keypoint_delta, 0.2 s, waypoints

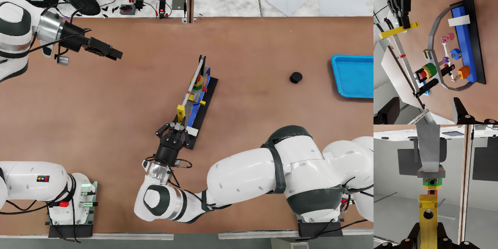R -22 754 311, 34 -13 93, -94 1 35, 22. L -235 626 490, 82 57 -5, -49 74 47, 70. Camera 1046, 0 93 36, 100 0 0

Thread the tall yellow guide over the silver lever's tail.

R501501503480501507522501492 L500500500497504502502497498
